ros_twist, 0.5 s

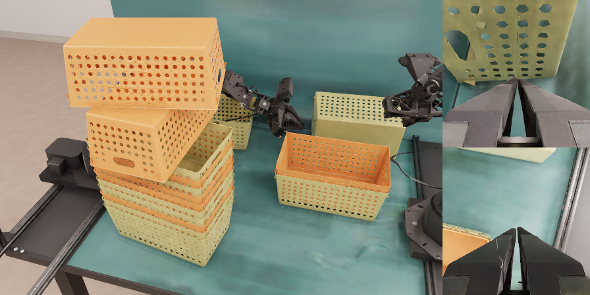R 188 -335 210, 49 13 -86, 25 -97 0, 0. L 310 -58 73, 25 -82 -52, -96 -17 -20, 0. Camera -789 -166 807, 75 26 -60, 30 -95 -4

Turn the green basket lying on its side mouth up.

right_twist: {linear: {x: 0.050, y: -0.040, z: -0.037}, angular: {x: 0.48, y: 0.30, z: -0.43}}
right_gripper: {position: 0.000}
left_twist: {linear: {x: 0.000, y: -0.001, z: 0.001}, angular: {x: 0.00, y: 0.00, z: 0.00}}
left_gripper: {position: 0.000}
